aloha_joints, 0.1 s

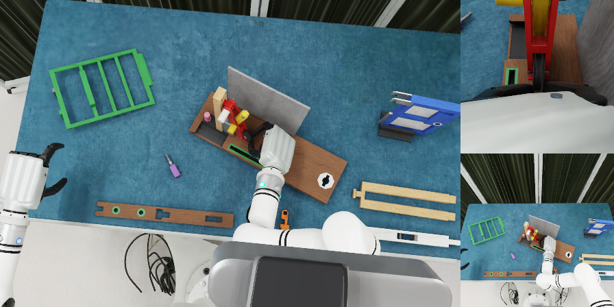R joints 81 -118 20 -75 7 87 -13, 471 -14 67, 30 66 -69, 92 -40 2, 11, tips -9 85 130, -7 120 136, -15 90 84, -33 89 79, -52 94 76. L joints -3 -67 -3 -88 92 86 3, 338 399 201, 52 -32 -79, 83 1 55, 71, tips -7 49 137, -7 137 145, 6 84 87, 23 85 82, 42 91 79. Camera 202 15 1118, 21 2 -98, 10 -99 0
[-0.059, -1.171, -0.058, -1.536, 1.609, 1.499, 0.047, 0.69, -0.007, 0.049, 0.137, -0.007, 0.137, 0.145, 0.006, 0.084, 0.087, 0.023, 0.085, 0.082, 0.042, 0.091, 0.079, 1.409, -2.051, 0.347, -1.310, 0.125, 1.512, -0.220, 0.10, -0.009, 0.085, 0.130, -0.007, 0.120, 0.136, -0.015, 0.090, 0.084, -0.033, 0.089, 0.079, -0.052, 0.094, 0.076]

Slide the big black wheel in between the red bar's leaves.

[-0.059, -1.171, -0.058, -1.536, 1.609, 1.499, 0.047, 0.75, -0.007, 0.049, 0.137, -0.007, 0.137, 0.145, 0.006, 0.084, 0.087, 0.023, 0.085, 0.082, 0.042, 0.091, 0.079, 1.411, -2.056, 0.348, -1.303, 0.125, 1.510, -0.221, 0.00, -0.009, 0.084, 0.130, -0.007, 0.120, 0.136, -0.015, 0.090, 0.084, -0.033, 0.089, 0.079, -0.052, 0.094, 0.076]
